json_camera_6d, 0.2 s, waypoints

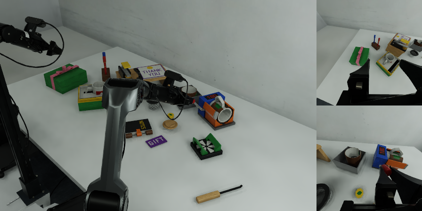R 116 -23 1207, 77 14 63, 58 28 -77, 20. L -419 -222 1227, 41 9 91, 86 28 -42, 82. Camera 738, -1 -84 -54
{"right": {"position": [0.116, -0.023, 1.207], "rotation": [0.282, -0.950, -0.135, 0.578, 0.280, -0.766], "gripper": 0.020}, "left": {"position": [-0.419, -0.222, 1.227], "rotation": [0.296, -0.955, -0.035, 0.862, 0.282, -0.421], "gripper": 0.082}}

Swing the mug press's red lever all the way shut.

{"right": {"position": [0.122, -0.016, 1.197], "rotation": [0.291, -0.948, -0.133, 0.567, 0.283, -0.773], "gripper": 0.000}, "left": {"position": [-0.419, -0.222, 1.226], "rotation": [0.296, -0.955, -0.031, 0.863, 0.282, -0.420], "gripper": 0.082}}
